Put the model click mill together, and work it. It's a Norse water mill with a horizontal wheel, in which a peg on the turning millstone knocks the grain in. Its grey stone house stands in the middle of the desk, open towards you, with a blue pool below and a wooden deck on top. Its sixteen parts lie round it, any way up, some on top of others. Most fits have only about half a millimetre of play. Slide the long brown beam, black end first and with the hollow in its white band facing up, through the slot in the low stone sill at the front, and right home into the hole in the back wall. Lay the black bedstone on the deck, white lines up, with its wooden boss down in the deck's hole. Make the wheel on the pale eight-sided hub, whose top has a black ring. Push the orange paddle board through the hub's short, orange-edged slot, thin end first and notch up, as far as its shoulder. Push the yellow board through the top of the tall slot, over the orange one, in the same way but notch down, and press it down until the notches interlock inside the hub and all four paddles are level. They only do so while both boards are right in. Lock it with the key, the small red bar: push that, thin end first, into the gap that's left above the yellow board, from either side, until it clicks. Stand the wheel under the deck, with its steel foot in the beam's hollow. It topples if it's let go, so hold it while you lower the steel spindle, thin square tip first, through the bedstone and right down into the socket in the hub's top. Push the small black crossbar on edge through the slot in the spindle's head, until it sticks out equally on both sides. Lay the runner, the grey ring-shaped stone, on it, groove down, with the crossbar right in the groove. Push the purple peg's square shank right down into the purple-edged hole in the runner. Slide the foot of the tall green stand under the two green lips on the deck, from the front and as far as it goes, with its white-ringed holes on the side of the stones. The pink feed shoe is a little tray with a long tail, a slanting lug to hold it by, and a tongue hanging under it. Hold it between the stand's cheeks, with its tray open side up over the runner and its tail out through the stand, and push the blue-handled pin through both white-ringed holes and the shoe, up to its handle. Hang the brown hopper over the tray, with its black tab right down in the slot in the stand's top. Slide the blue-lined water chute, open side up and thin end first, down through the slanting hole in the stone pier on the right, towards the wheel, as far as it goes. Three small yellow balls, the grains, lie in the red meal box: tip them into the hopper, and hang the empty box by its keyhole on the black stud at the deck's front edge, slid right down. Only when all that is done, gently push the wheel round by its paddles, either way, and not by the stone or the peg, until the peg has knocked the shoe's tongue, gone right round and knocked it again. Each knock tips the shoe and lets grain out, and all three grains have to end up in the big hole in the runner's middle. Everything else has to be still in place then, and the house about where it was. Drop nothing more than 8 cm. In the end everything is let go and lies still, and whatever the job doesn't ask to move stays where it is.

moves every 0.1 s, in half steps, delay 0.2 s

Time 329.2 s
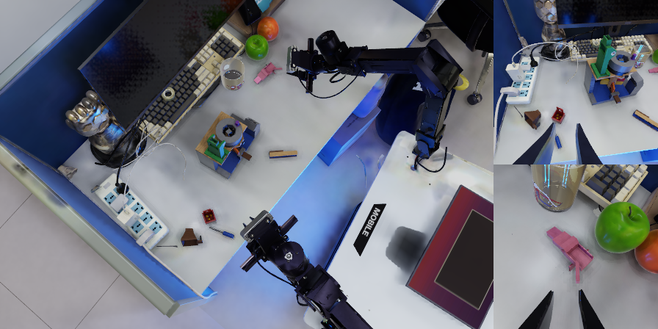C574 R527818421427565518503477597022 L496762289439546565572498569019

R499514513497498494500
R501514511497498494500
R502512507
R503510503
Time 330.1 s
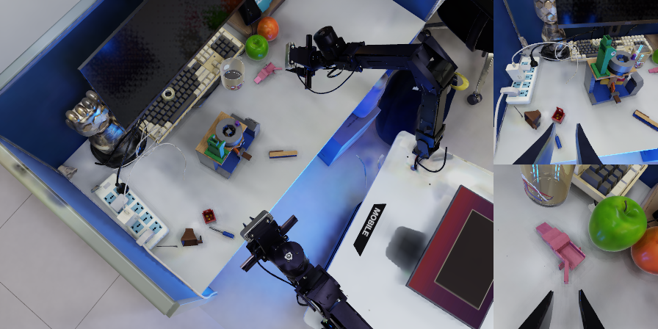C574 R527820425428567517502477597022 L496762289439546565572498569019

hold
hold
hold
hold
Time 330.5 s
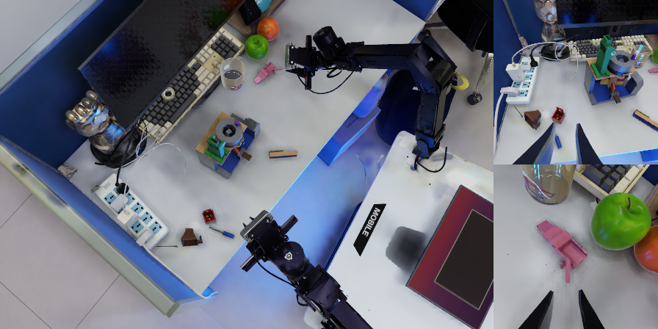C574 R527821424428568517502478597022 L496762289439546565572498569019

R487510502
R477518501
R476518500
R478512504
R482510508
R486510506
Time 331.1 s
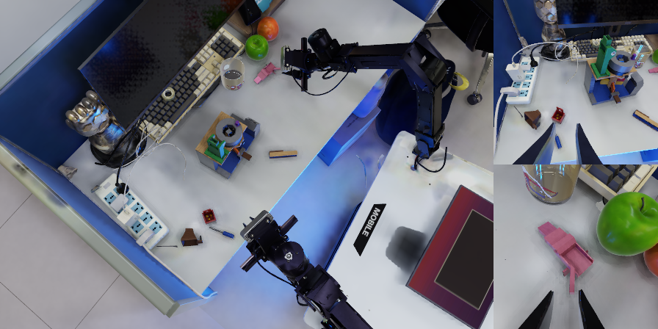C574 R523825424429568515500478598022 L496762289439546565572498569019

R486508506
R489504506
R490504505
R489506506
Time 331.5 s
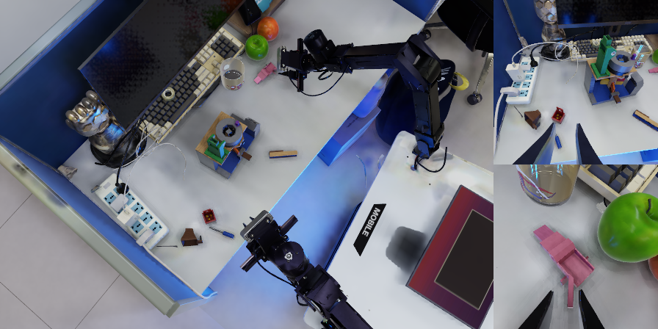C574 R521827425429568515500478598022 L496762289439546565572498569019

R489506506
R493502505
R497500503
R497498503501502501477
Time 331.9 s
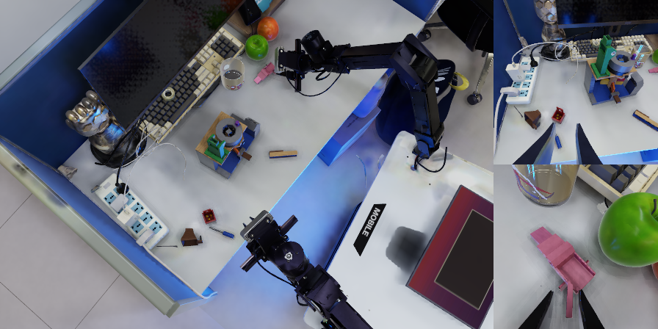C574 R519828425429568515500478598022 L496762289439546565572498569019

R497498503501502501477
R497498503501502501491
hold
hold
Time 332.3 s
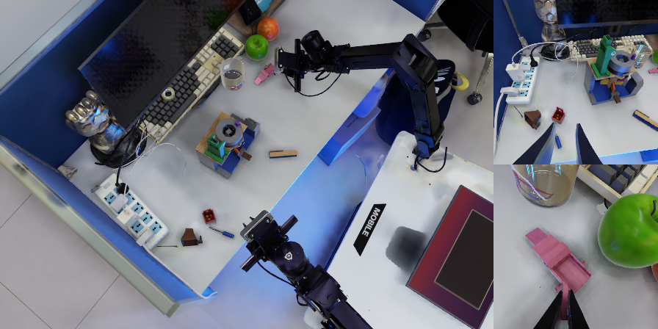C574 R519828425428568516500478598005 L496762289439546565572498569019

hold
hold
hold
hold
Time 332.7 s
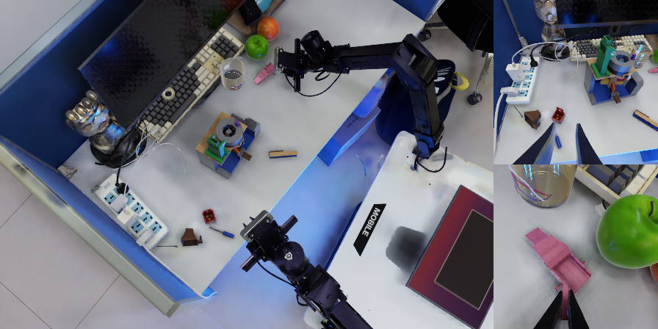C574 R519828426428568516501477597005 L496762289439546565572498569019

hold
R500486497 L497530497501494499505
R498472496 L496560496500488497505
R498460496 L493574496498484496500
R497466500 L491542498501488499500
R495466487497498500496 L490540496501488499507
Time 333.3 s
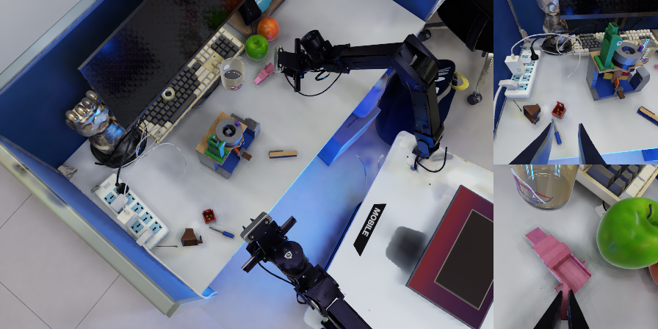C574 R519826425428568516501478597005 L496771289437547562569499572023

R492458474496496502496 L490556496500484497507
R486446468494492503496 L491574495497480494500
R489458476497494503496 L493548496499484499500
R489458468494492503496 L491546495500484500500
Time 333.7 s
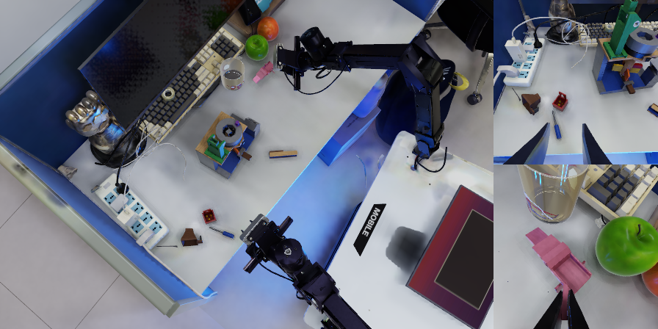C574 R517819422428568515500479598005 L496782288434550556564498577030

R484450455492490503496 L490558496500482497500
R478436447489486506496 L490574493498478496500
R485454462493490505496 L491546495501484499500
R487460461492490503496 L491542495501484499500
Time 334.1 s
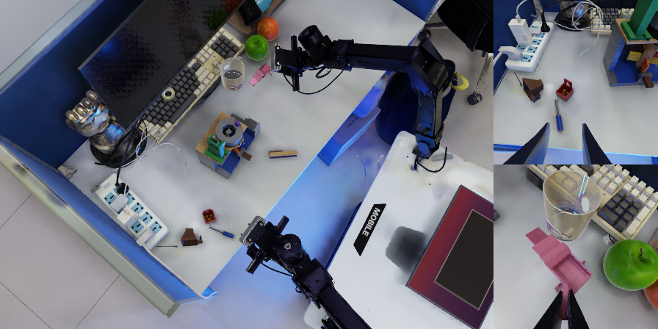C574 R514811416426566509495482598005 L495794288430553549557499582030

R484456453490488505496 L490556496500482497500
R477440442490484508496 L491574492498478496500
R485454460492488506496 L491546492499484499500
R485460460490490505496 L491536495501486501500
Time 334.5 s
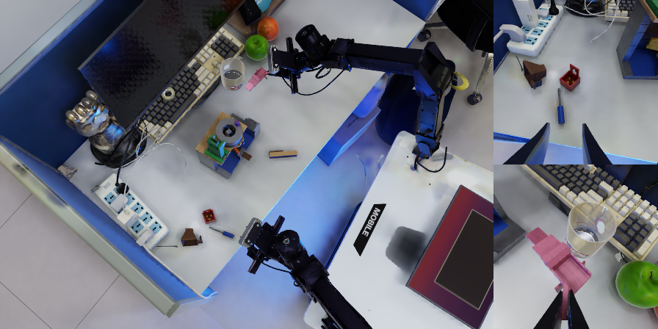C574 R510803409424565501489486598005 L494806287427555541549499587030

R482458448490488505496 L490544496500486500500
R476446435489484506496 L491558492500484497500
R485458454492488506496 L491534495500488500500
R485466457490488505496 L487530496501490501500
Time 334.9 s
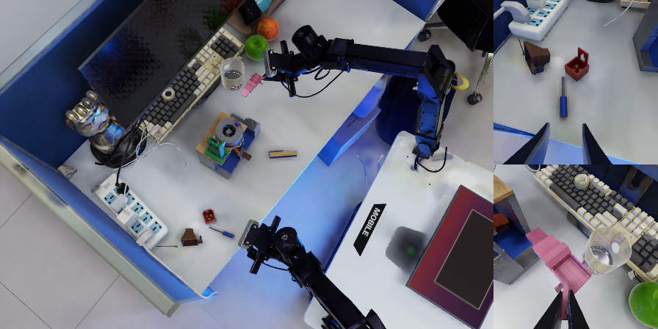C574 R506796400422562492483490598005 L493816287425557535542500591030

R479464446490488505496 L483538498501490501500
R473458429489484506496 L481548497500490500500
R485476451492488503496 L484528497500492500500
R485480457492490503496 L490506496
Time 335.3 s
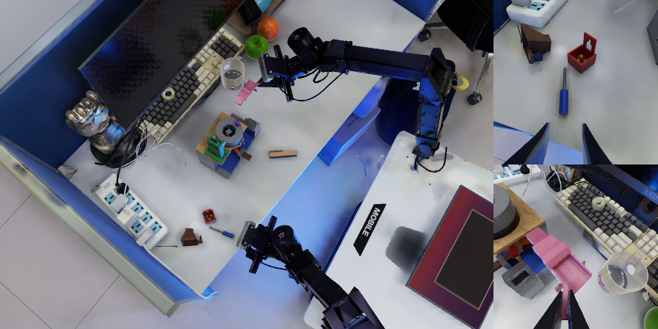C574 R502789391420558484476494597005 L491824287424558531538500593030

R479478449490490502496 L494498497
R474472439490488505496 L496500496
R480476444492488503496 L497500494
R485482460493492502496 L497500494
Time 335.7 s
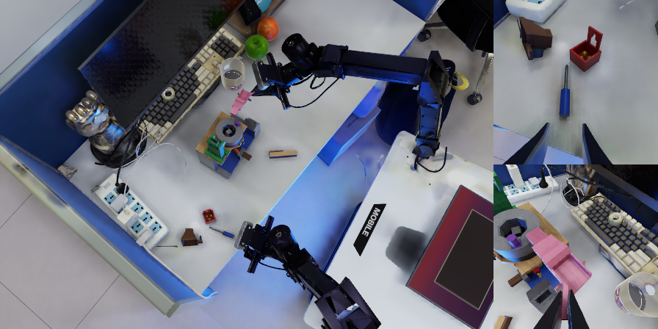C574 R498785381420555476470498595005 L490826287424558530536499593030

R489486468496494502496 L498500496
R490488472496496502496
R493490478
R494490483496498502496
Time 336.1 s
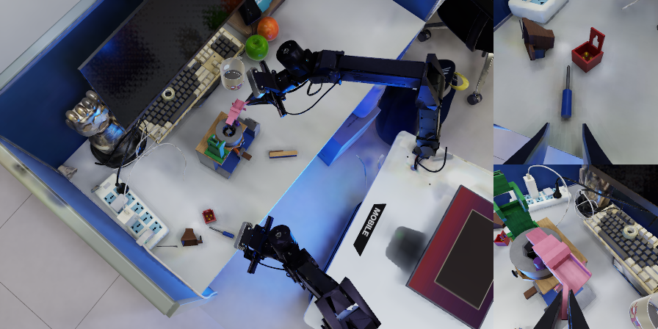C574 R494782374421553471466500594005 L490826287424557529535499594030

R494490486
R492488488499498501496
R492488485
R494492486499496501496
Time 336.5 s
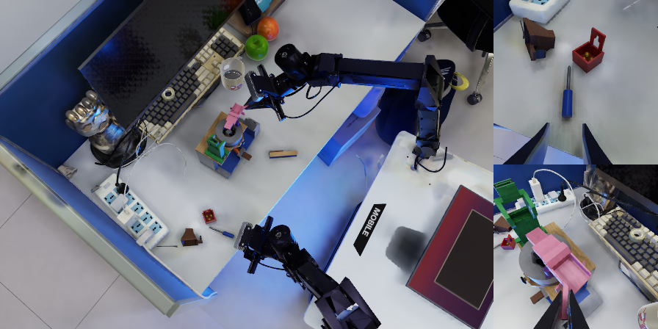C574 R493781371421553469465502594005 L490826286423557529535499594030

R497496492
R500496497
R501496499
R501496499
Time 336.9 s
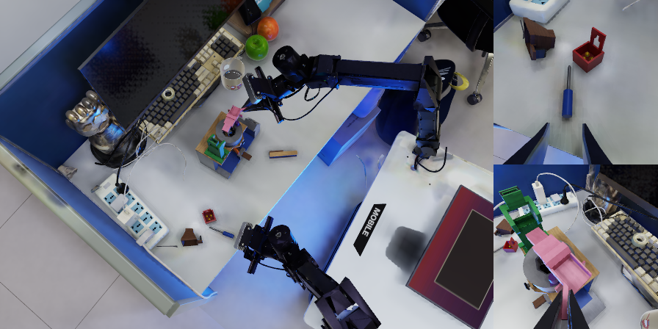C574 R492780369421552468464501593005 L490826286423557529535499594030

R501496499
R501496499
R501496499
hold
hold
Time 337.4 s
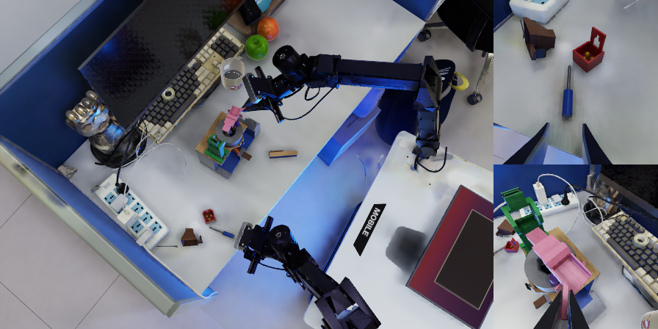C574 R492780369421552467463502593005 L490826286423557529535499594030

hold
L486510506
L475516510499502501500
L476510511
L481506515
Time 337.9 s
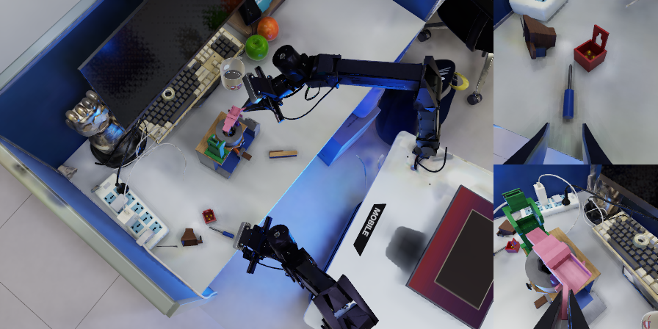C574 R492780369421552467463502593005 L488828286424558528534500594030

L482506514
L484506512
L485504511
L491502510
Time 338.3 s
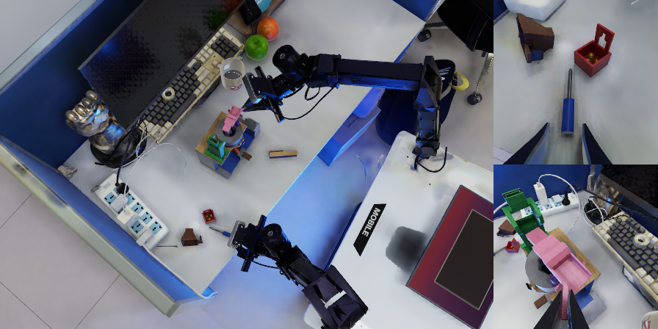C574 R492780369421552467463502593005 L485830288423558528535500594030

L490504508
L489504509
L489504509
L492500509
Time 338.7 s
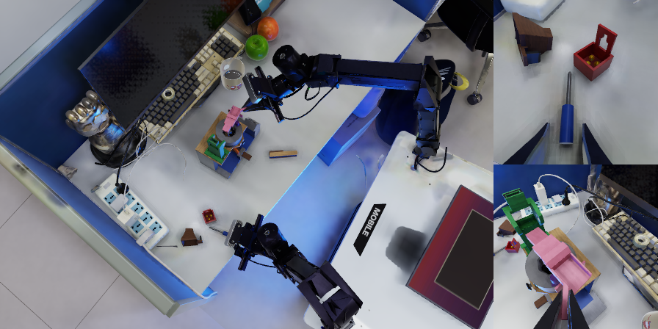C574 R492780369421552467463502593005 L483832288423558528535500594030

L496498507
L499498504501504501470
L499498504501504501470
L499498504501502501484
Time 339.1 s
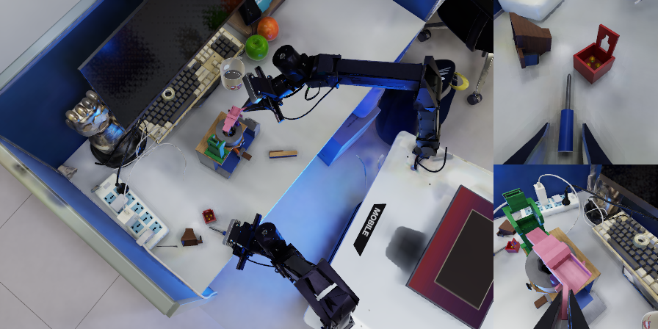C574 R492780369421552467463502593005 L482832289423558528535500594023

L502498504501502501489
L500498503501502501489
L499500501500500500489
hold
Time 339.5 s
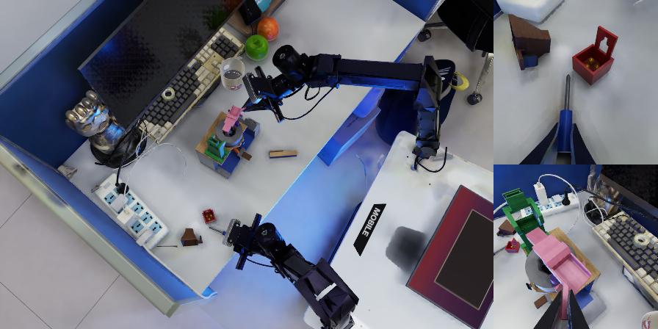C574 R492780369421552467463502593005 L481832289423557529535500594011

hold
hold
hold
R492500488 L500492500
R485498478 L500482503500502500490
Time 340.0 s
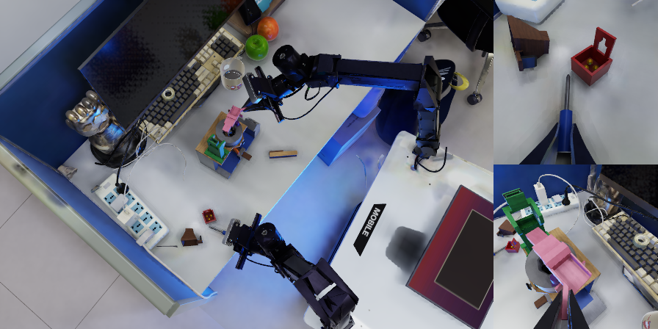C574 R492780369421552467463502593005 L481832290423557529536500593011

R483500474 L502466507503500500490
R486506482 L505458513
R488506489 L513448525513502495490
R490504491 L517444535521502492490
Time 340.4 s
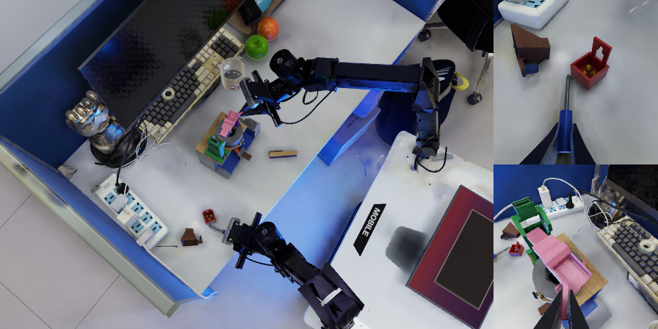C574 R490779364421551466461502592005 L481828290423557530536500593011

R493504493 L514456532521502492490
R491502492 L516460536524504489490
R489502488 L519452544529504486490
R491502489 L518456540526504489490
